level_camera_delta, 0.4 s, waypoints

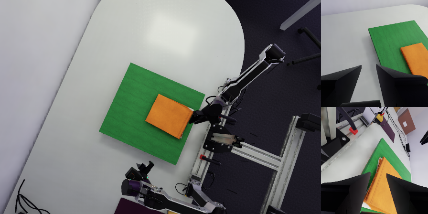R 184 1081 24, -60 62 -51, -72 -70 -1, 39. L -109 991 -196, -36 88 30, 65 2 76, 36. Camera 1222, 1 100 10, 100 -1 0

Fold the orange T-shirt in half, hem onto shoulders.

R501443509487494504501 L500500500500500500499
